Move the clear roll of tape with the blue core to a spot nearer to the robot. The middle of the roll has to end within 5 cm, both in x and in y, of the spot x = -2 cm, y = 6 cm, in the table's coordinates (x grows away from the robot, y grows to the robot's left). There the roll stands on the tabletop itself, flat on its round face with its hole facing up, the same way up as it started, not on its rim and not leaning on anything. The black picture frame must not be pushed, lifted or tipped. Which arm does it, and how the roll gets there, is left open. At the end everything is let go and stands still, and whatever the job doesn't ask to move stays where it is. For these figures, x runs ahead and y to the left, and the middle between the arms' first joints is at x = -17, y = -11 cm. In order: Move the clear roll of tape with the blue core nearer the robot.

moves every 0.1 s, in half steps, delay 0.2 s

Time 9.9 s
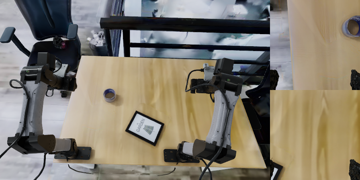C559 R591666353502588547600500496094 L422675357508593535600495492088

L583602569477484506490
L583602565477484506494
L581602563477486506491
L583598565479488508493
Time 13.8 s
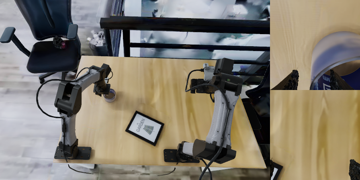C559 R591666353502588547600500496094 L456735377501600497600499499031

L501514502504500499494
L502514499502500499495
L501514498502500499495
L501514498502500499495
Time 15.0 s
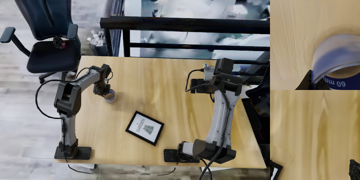C559 R591666353502588547600500496094 L456734375500600496600500499006

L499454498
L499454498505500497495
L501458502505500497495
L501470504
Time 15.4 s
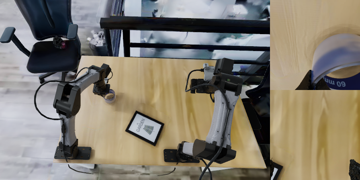C559 R591666353502588547600500496094 L456732374500600496600500499006

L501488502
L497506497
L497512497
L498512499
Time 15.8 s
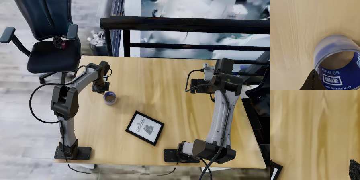C559 R591666353502588547600500496094 L456726375502600499600498499000

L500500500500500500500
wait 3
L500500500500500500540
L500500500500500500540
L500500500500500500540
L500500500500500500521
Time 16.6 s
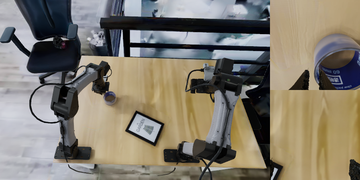C559 R591666353502588547600500496094 L456726375502600499600498499027

L500500500500500500513
hold
hold
hold
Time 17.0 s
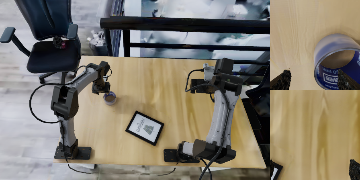C559 R591666353502588547600500496094 L456726375502600499600498499060

hold
L503524489
L506550476499500502500
L506564478
L510560491
L512540513512500497500
L509532518512498497500
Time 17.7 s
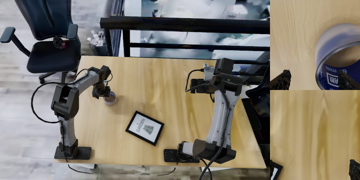C559 R591666353502588547600500496094 L456732369500600494600500498060

L507522517510498497500
L506516513508498498500
L505516509
L502516508
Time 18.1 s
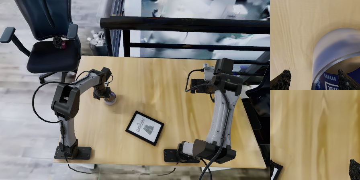C559 R591666353502588547600500496094 L456735370501600496600499499060

L502516506
L502512506
L502508506
L501504504
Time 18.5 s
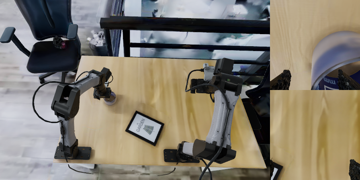C559 R591666353502588547600500496094 L457736371501600498600499499060

hold
L499504498
L497504497
L497502497
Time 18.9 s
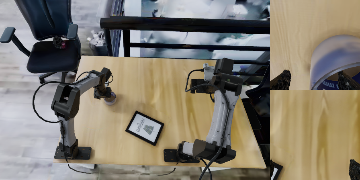C559 R591666353502588547600500496094 L457736372502600499600498500060

L498502499
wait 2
L499502498499502502460
L499502498499502502460
L499502498498502501460
L498502499498500501479
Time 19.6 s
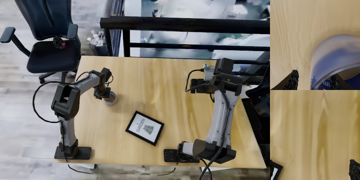C559 R591666353502588547600500496094 L457737371502600499600498499031

L498500501498500501494
L500502500498500501495
L500500500498500501495
hold
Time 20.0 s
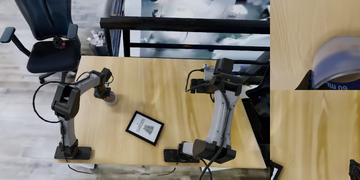C559 R591666353502588547600500496094 L457737371501600499600499499006

L499478498
L499456498
L497440488
L497430480
L494442479
L498446486
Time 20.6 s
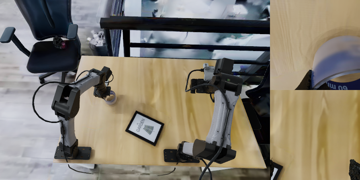C559 R591666353502588547600500496094 L457734371500600497600500499006

L503450495507500496495
L504454501509500495495
L505456503509500495495
L505460505509500495495
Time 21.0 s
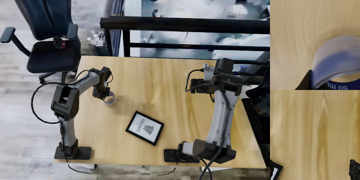C559 R591666353502588547600500496094 L456732368499600494600501499006

L505474503507500496495
L502492499
L501504498
L499508496
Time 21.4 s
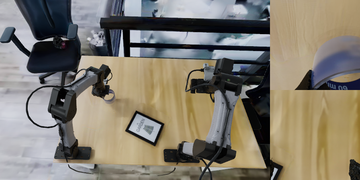C559 R591666353502588547600500496094 L456726369501600499600499499006

L499508496
L499506496
L499506496
L499506496
L499506496
L499506496
L499506498
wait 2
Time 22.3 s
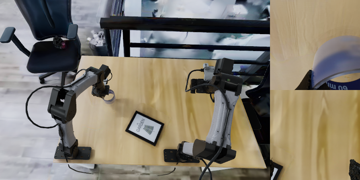C559 R591666353502588547600500496094 L456727369501600499600499499006

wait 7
L496498470
L489496435
L481490389
L482480370
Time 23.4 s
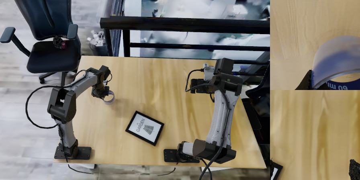C559 R591666353502588547600500496094 L455728366500600497600500499006

L482486364507500496495
L482496362505500497495
L484516378
L486528392
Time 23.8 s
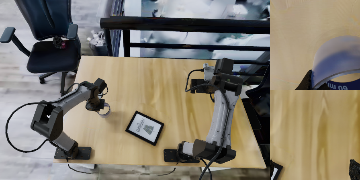C559 R591666353502588547600500496094 L450727342500600497600500498006

L493536425504496499495
L497540451503494497495
L505534480505494497495
L508528498505496497495
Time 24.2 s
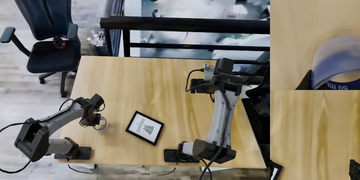C559 R591666353502588547600500496094 L447732323499600496600501497006

L510516508505498497495
L511512510505500497495
L508508506
L505506503
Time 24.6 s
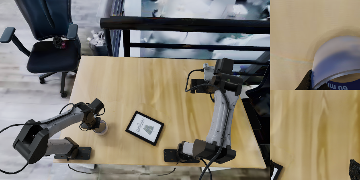C559 R591666353502588547600500496094 L447736321500600498600500499006

L504504501
L504502499
L504502499
hold
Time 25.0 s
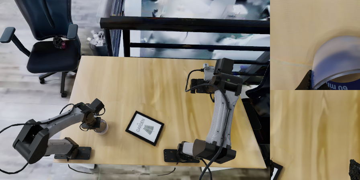C559 R591666353502588547600500496094 L447737321501600499600499499006

hold
L500502500500500500531
L500502500498500501531
L500502500498500501521
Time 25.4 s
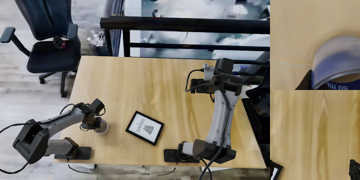C559 R591666353502588547600500496094 L448737321501600499600499499011

hold
hold
hold
hold
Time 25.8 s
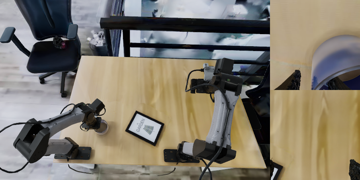C559 R591666353502588547600500496094 L448737321501600499600499499036

L500470500500500500514
L498442501500500500514
L498402501500500500517
L498372499502500499511
L491374488499500502506
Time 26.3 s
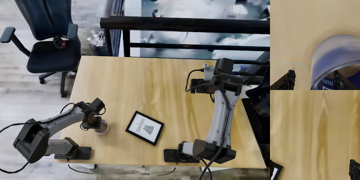C559 R591666353502588547600500496094 L448734322501600499600499499052

L483390476493500506500
L477432467487500507500
L479464468487500507500
L482482472491500506500
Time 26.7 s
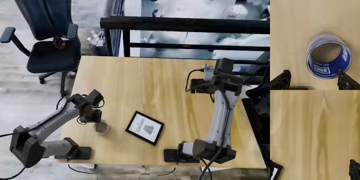C559 R591666353502588547600500496094 L450716325504600503600496499060

L487484481495500503500
L492484486
L493484487
L495486491
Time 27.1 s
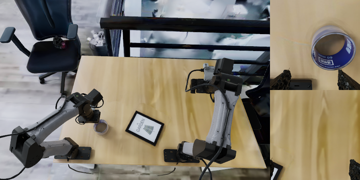C559 R591666353502588547600500496094 L448714323501600500600499499060

L499488496
L499494498
hold
hold
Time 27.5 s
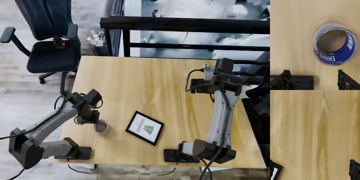C559 R591666353502588547600500496094 L447713321501600499600499499060

hold
hold
hold
hold
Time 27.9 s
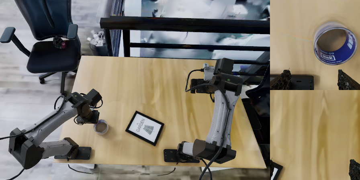C559 R591666353502588547600500496094 L447712321500600499600500499060

hold
hold
hold
hold
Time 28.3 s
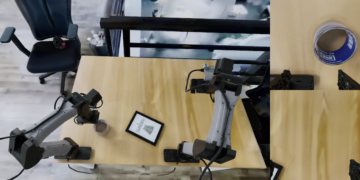C559 R591666353502588547600500496094 L447712321500600499600500499060

hold
hold
hold
hold
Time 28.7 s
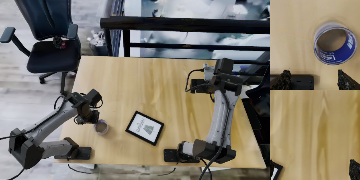C559 R591666353502588547600500496094 L447712321500600499600500499060

done
